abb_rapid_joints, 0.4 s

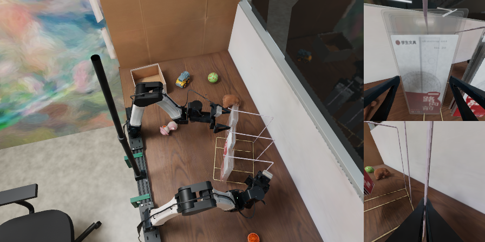R joints -4 126 72 42 -41 -7, 568 -175 148, 78 61 -16, 62 -79 -1, 3. L joints -14 106 45 60 8 -1, 485 113 203, 94 -35 -3, -35 -94 0, 91. Camera 101 -458 1240, 13 51 -85, 97 -24 0
T_ROB_R: MoveAbsJ [-3.7,126.4,71.8,42.1,-41.4,-7.0], vmax, fine, tool0;
T_ROB_R: g_MoveTo 3.0;
T_ROB_L: MoveAbsJ [-14.2,106.2,44.9,59.6,7.9,-0.7], vmax, fine, tool0;
T_ROB_L: g_MoveTo 90.5;

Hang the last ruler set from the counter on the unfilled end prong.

T_ROB_R: g_MoveTo 0.0;
T_ROB_L: MoveAbsJ [-13.6,101.4,37.7,61.5,8.5,-0.7], vmax, fine, tool0;
T_ROB_L: g_MoveTo 91.0;
